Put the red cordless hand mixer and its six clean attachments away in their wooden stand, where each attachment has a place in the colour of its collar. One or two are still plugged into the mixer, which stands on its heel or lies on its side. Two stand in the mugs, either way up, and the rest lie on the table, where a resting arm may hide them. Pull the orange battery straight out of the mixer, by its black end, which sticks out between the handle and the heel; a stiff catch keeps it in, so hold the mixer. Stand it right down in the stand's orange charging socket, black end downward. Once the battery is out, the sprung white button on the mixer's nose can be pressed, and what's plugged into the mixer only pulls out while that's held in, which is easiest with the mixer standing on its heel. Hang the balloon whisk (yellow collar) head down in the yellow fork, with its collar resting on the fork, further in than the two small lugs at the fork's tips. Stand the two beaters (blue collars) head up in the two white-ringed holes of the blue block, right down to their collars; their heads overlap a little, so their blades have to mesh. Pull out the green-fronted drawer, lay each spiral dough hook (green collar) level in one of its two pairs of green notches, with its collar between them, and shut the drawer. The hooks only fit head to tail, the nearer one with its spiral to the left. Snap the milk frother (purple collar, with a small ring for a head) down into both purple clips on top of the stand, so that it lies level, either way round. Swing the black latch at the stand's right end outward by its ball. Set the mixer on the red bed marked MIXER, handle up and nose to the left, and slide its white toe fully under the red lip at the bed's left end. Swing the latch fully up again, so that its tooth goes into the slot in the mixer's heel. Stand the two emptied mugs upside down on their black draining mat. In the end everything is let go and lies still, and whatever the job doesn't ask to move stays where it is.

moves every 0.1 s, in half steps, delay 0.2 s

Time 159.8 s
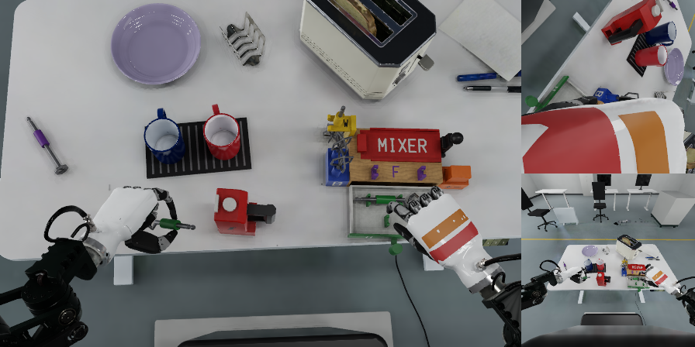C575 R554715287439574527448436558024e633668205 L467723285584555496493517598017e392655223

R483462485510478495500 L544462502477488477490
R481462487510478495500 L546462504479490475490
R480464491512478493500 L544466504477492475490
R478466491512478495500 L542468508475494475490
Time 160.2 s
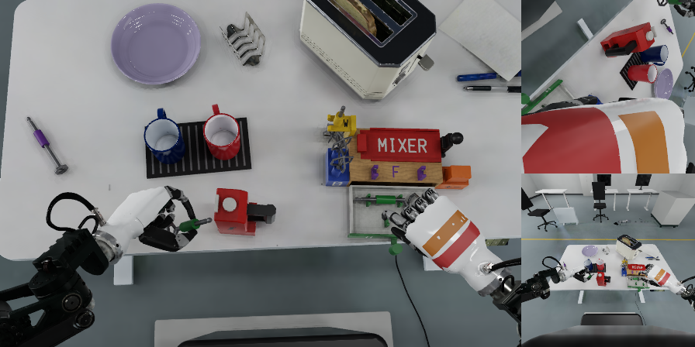C575 R551709284437574523440435546024e634661207 L475717284592540496489535593017e393656226

R478466493510478495500 L542468510477494475490
R478470495510480493500 L544468510477496475490
R478474497512480491500 L544470510475498475490
R476474497512478493500 L543470514475500475490
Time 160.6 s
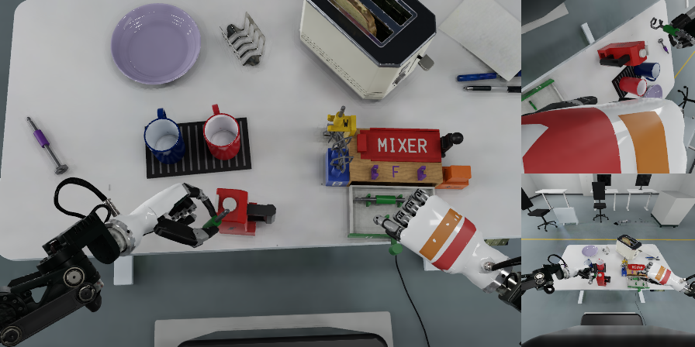C575 R547702282437575519431435532025e634658209 L484712284598521495493555584017e395658231

R476474499512478493500 L543472514477502473490
R476478503510480493500 L543472514477502473490
R476478503510480493500 L543474514475504473490e522510533
R474480505511480491500 L543474514477506473490e526510537
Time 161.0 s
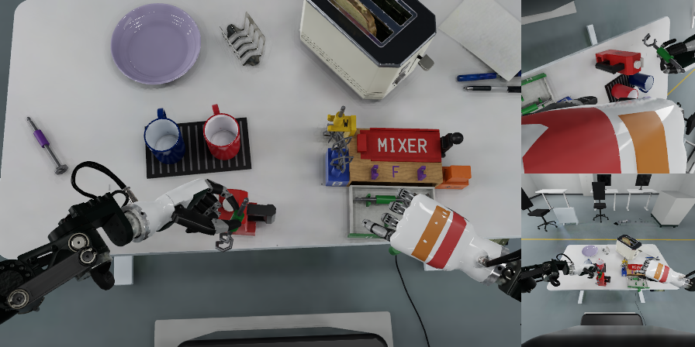C575 R542697281439578515424437516025e634659213 L493707286600499492506570571017e398662236

R472484507511480491500 L543476516479508473490
R472484507512480491500 L545476516479508473490
R472484509512480491500 L545474518479508473490
R471486511511480491500 L545474516479512471490
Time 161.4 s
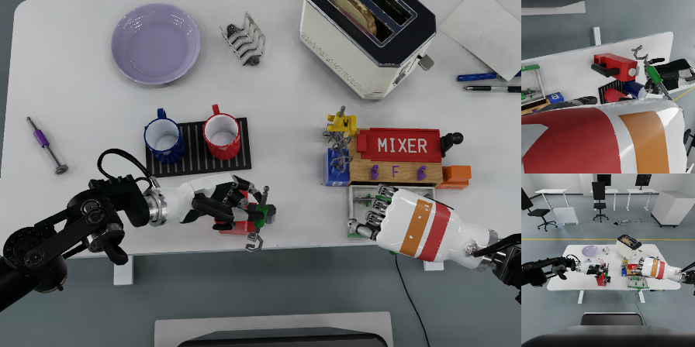C575 R536694282443581511418443498025e632665220 L504702288596474488528579554017e405667244

R469488510511482491500 L545474518481512471490
R471490511511482491500 L541476518483510473490
R476492509508484492500e488490545 L533478516487510475490
R480494509506488492500e490478538 L527482513491508482490
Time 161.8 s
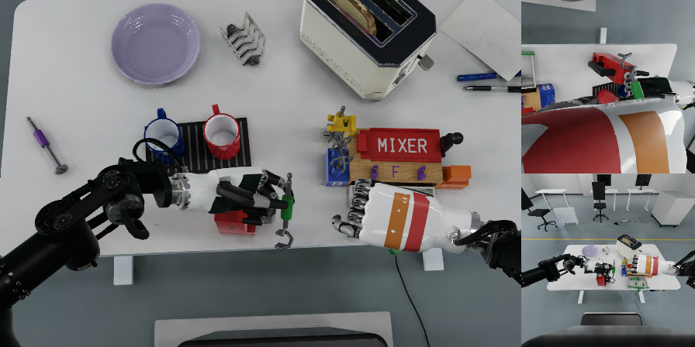C575 R531692283447584509416449485025e630668227 L512698290588455486546579540017e412672250

R490496505506494494500 L515490511495502490490e521496517
R490496503504496496500 L512490509496502492490e517492515
R490498501502494496500 L514490507496506492490
R490498503504494496500e495480520 L516488507497506490490
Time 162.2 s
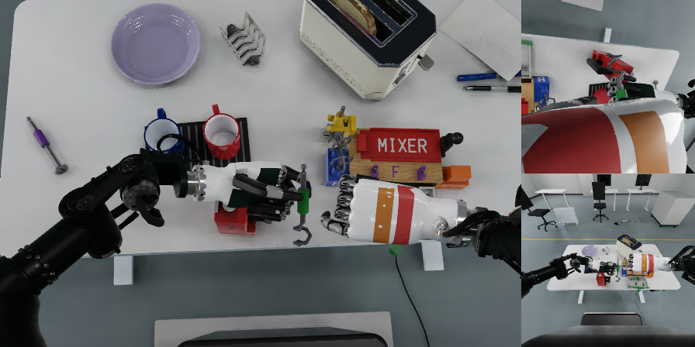C575 R528692285450586509415453477025e628666235 L517695292581443485558575532017e420675254

R490498503504494496500e497474518 L512488507496504492490
R494498506504494496500 L512488507496502492490
R492498504502494496500 L512488507498502492490
R490498501502496496500 L512486507496504492490
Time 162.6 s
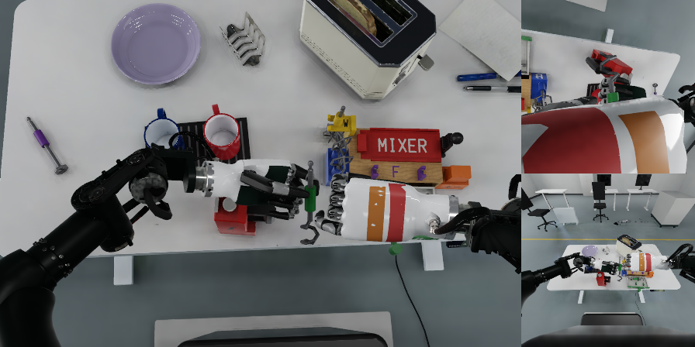C575 R526691285452587509415455473025e627663237 L520694293577439484563572528017e423676256

R494498502e497480510 L508490506498502494490
Re500480506 L504492504
L500494504e500488506
L500494504e500488506
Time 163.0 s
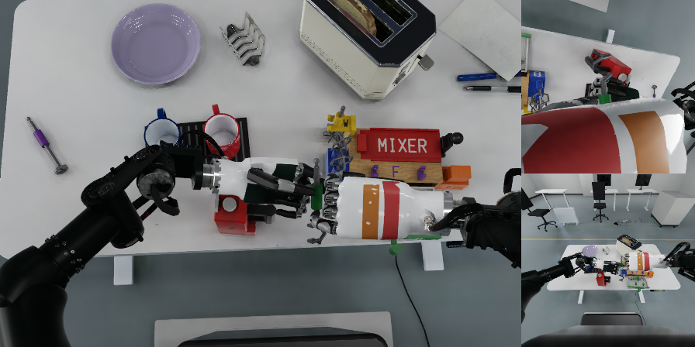C575 R525691286453588509415457471025e626662240 L522693293574435484567570525017e427677258

L500496504
L498494504
L498496502
hold
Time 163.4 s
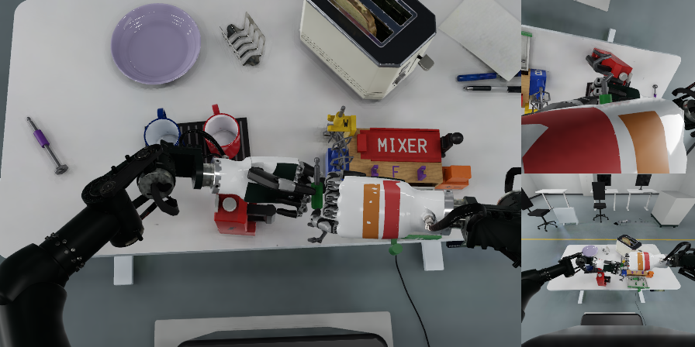C575 R525691286453588509415457470025e626661240 L522693294574435484567570526017e427677258

hold
hold
hold
hold
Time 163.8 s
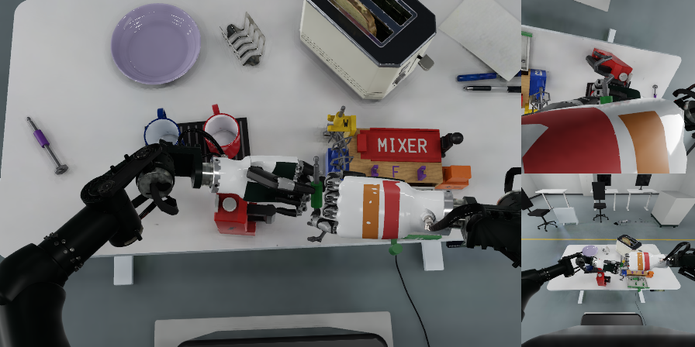C575 R525691286453588509414457470025e626661240 L521692294574435484567570526017e426676258

R494508508498500500500
R489514513496500500500
R489512509
R492510508e493488514
R492508508498500500500e493482514
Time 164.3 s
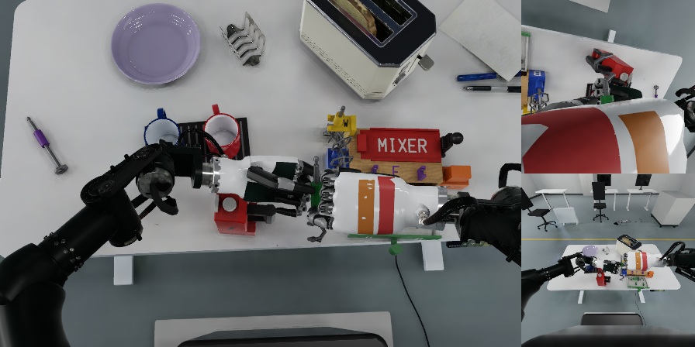C575 R523693288453588508414457471025e625662242 L521692294574435484567570526017e426676258

R495506510
R496504508
R494506506
R494508506
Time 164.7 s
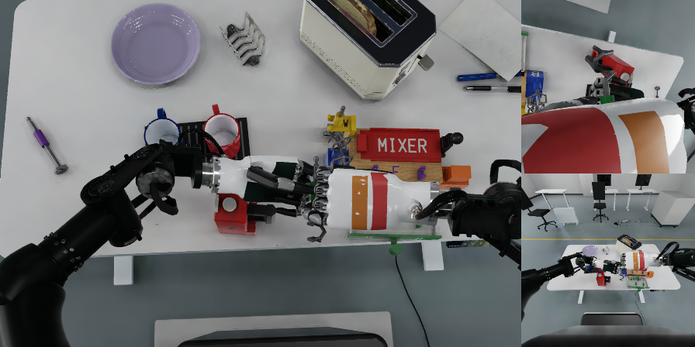C575 R522695289454588507414457471025e624661244 L521692294574435484567569526017e426676258

R494508506e495484512
R496504504e498482508
R502498504
R502498502
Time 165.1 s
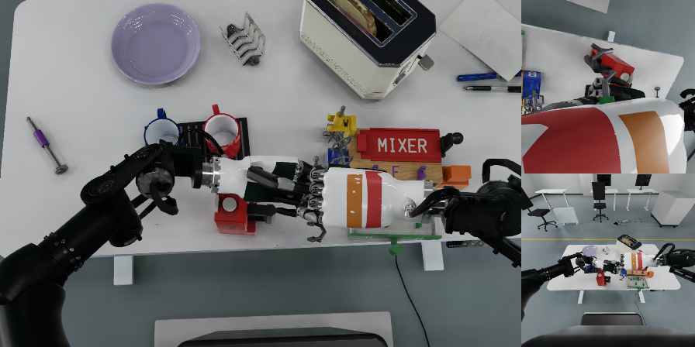C575 R521697290453588506414457471025e623660246 L521692294574435484567569526017e426676258

hold
hold
R500498502500500500478
R500500502500500500478
R498500500500500500493
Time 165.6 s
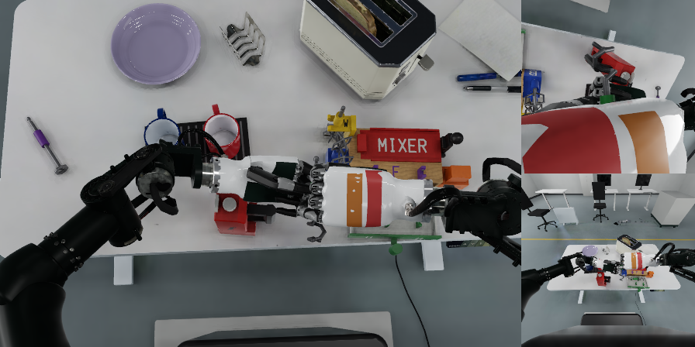C575 R521697290454588507414457471015e623660246 L521692294574435484567569526017e426676258

R498500500500500500495
R498500500500500500495
R500500500500500500495
hold
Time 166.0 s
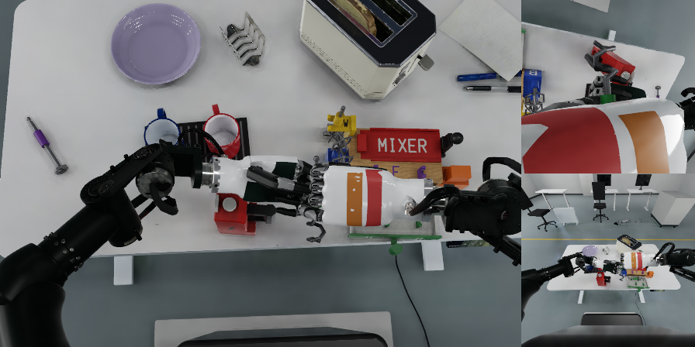C575 R521697290454588507414457471014e623659246 L521692294574435484567569526017e426676258

hold
L502500500500500500514
L502500500500500500514
L502500500500500500509
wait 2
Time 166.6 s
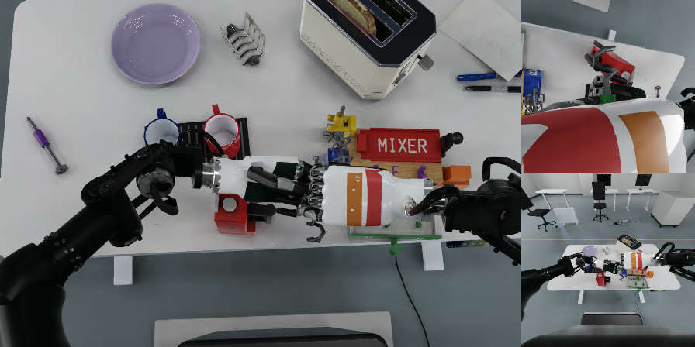C575 R521697290454588507414457471014e623660246 L522692294574435484567569526021e427676258

hold
L490512505
L481520511
L479524511
L488516505
L492512504
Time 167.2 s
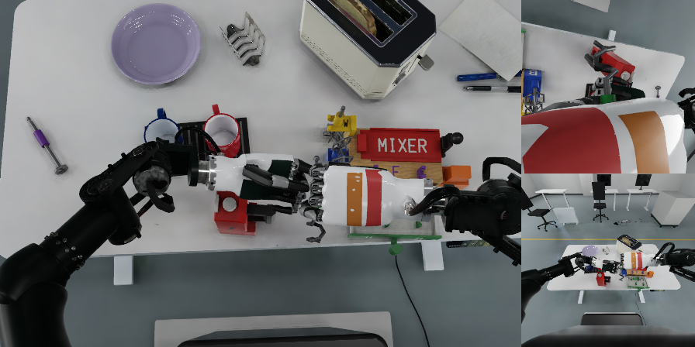C575 R521697290454588507414457471014e623660246 L519694295574435483567569526021e427677258

L490512503
L490514505
L490514505
L490514503
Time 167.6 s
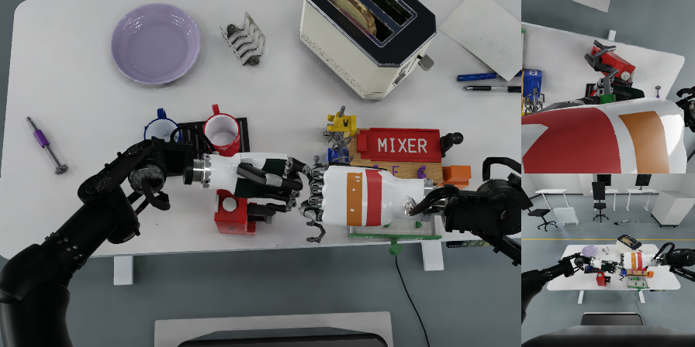C575 R521697290454588507414457471014e623660246 L517697296574435483567569526021e428678258

L490514503
L494512502
L496506500
L498504498
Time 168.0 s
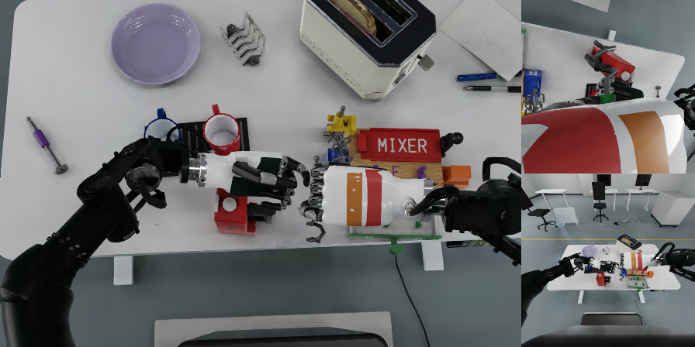C575 R521697290454588507414457471014e623660246 L515698297574435483567569526021e429679258

hold
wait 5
R512516503492514502490 L480508507501500514500
R526532503482528501490 L457516516503500526500
R534542500478532501490 L451508520506500534500
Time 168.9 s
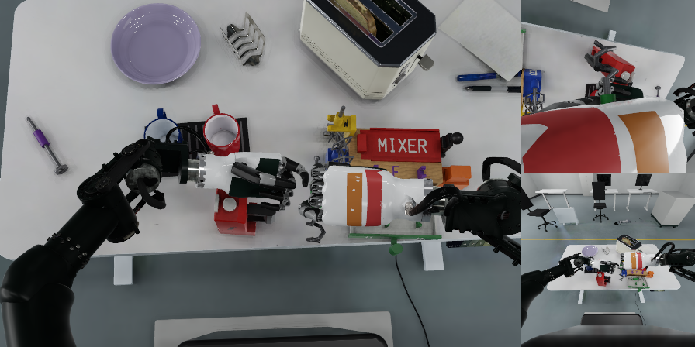C575 R522697291453588507414456476014e623660245 L514700297577438483564572525021e427677258

R534540500480532501490 L457502514508502536500
R534542500480532499490 L457498514510502537500
R532542500478532499490 L457500514508502536500e482422509
R532540500478532501490 L457500512510502537500e488418507
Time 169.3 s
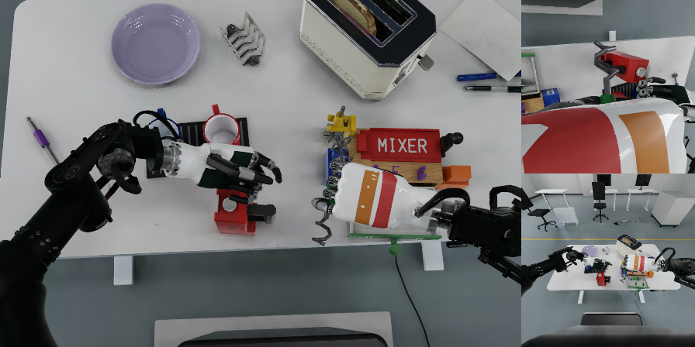C575 R529705292454589505412454504014e627660239 L504703300590461481543585529021e422667259

R532540500480532501490 L457502514512502541500
R534542500480532501490 L457500514510502539500
R532540498480530501490 L457500512512504537500
R532540498480532499490 L457502512512504537500
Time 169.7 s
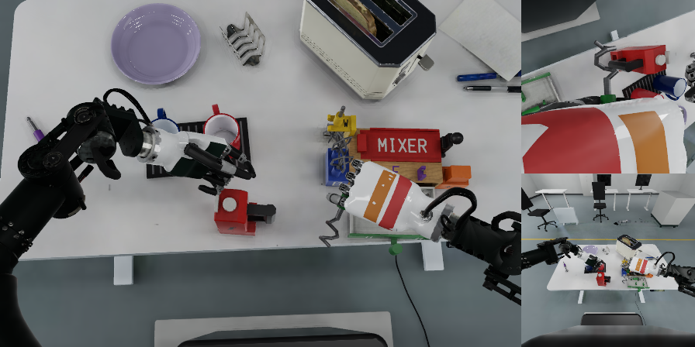C575 R535713293453588503417455532014e629661235 L494704303597489478519592534021e420653259

R532540500480532499490 L457502514512504537500
R532540500478530501490 L455502514514504537500
R532540500478532501490 L455504514514506537500
R532540500480532501490 L455504514514506535500
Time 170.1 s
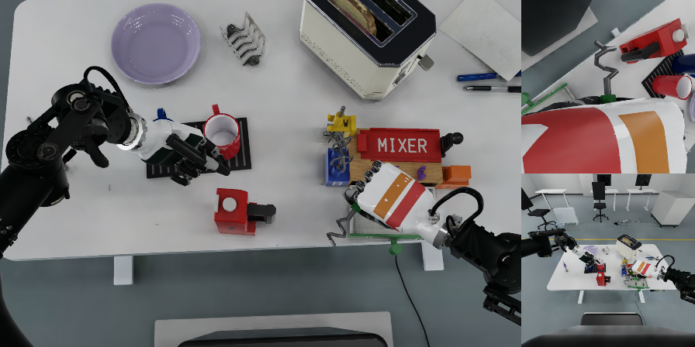C575 R541720293453589501426460554014e629662233 L486705305596514475498591541021e421643260

R528540497480530501490 L457506514516508535500
R530540500480532501490 L457508512516508535500
R528540499480532501490 L459508512516508535500
R528540499480530501490 L459510512514510533500
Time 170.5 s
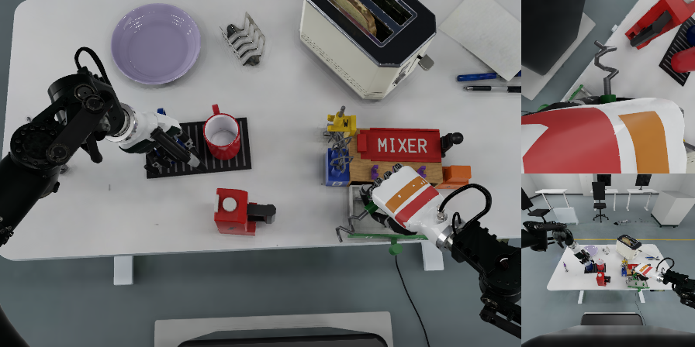C575 R549728294453588499443470576014e629664232 L476707307587541474476583551021e424634259

R530538502480530501490 L457510512514512533500e532462500
R530538502480532501490 L457514512516512533500e534462498
R530538504480532499490 L455512514518512535500
R530536504482530501490 L455514512516514533500
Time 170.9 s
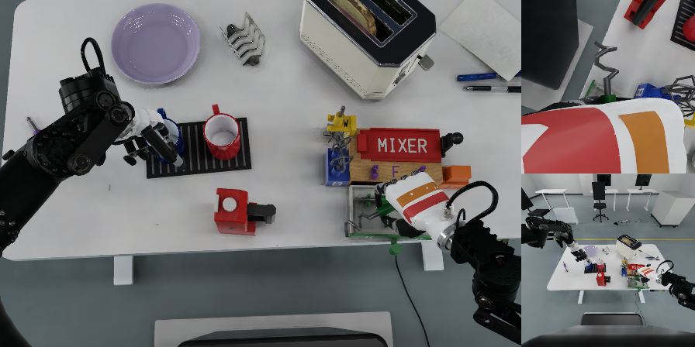C575 R555736294451587498463482591014e629667232 L467711309572564474462569561021e429627259

R528536503482530501490e492528498 L457516512514516531500
R530538504480532501490e490530501 L457520512515516529500e536478502
R528538501480532501490 L457522512517518529500e542478502
R530540504482532501490 L451520512516520533500
